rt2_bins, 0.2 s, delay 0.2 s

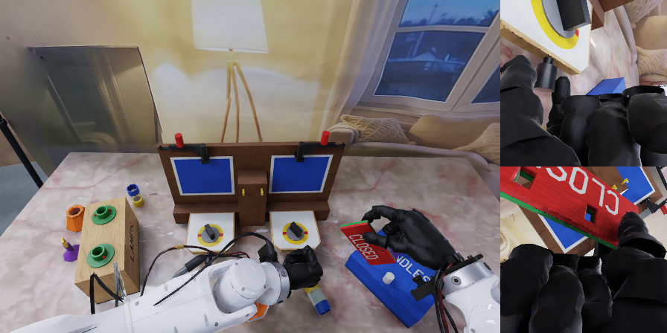R 389 -228 267, 19 97 -17, -98 19 -2, 7, tips -7 -140 174, -8 -161 176, -18 -134 104, -4 -136 98, 14 -135 95. L 426 -127 57, 63 4 -77, 6 -100 0, 25, tips 11 135 194, 11 171 182, 1 131 108, 14 131 99, 30 132 94. Camera 84 -9 723, 71 2 -70, 3 -100 0

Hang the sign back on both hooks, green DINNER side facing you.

0 127 138 122 112 114 148 255 128 128 128 128 128 128 128 128 128 128 128 128 128 128 128 130 137 146 119 139 132 179 128 128 128 128 128 128 128 128 128 128 128 128 128 128 128
